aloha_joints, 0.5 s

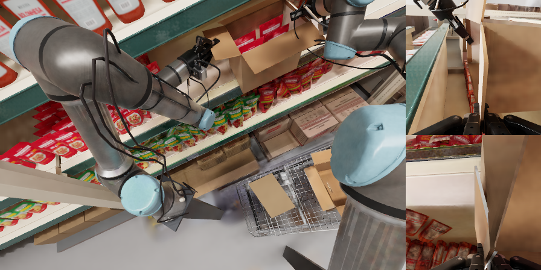R joints 107 -43 63 -157 -71 -20, 827 144 234, 56 52 -65, -70 71 -4, 6. L joints 85 -65 135 -241 -100 -87, 593 374 259, 96 -25 -15, -14 6 -99, 4. Camera 79 26 771, 27 37 -89, 45 -86 -23
[1.481, -1.132, 2.358, -4.214, -1.741, -1.524, 0.05, 1.867, -0.746, 1.095, -2.735, -1.232, -0.355, 0.07]

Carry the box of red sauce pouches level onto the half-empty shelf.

[1.570, -1.092, 2.282, -4.178, -1.831, -1.515, 0.00, 1.899, -0.662, 0.941, -2.673, -1.256, -0.332, 0.00]
